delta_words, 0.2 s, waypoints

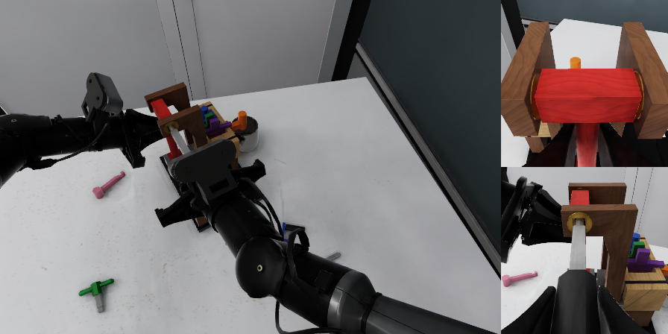R -87 395 280, -48 34 81, 86 -1 52, 26. L -168 428 398, 79 38 47, 51 1 -86, 16. Camera 646, 0 81 58, 100 0 0

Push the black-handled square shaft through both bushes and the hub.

R left 6 away 10 tipaway 0 close 26 L away 1 tipright 1 close 16
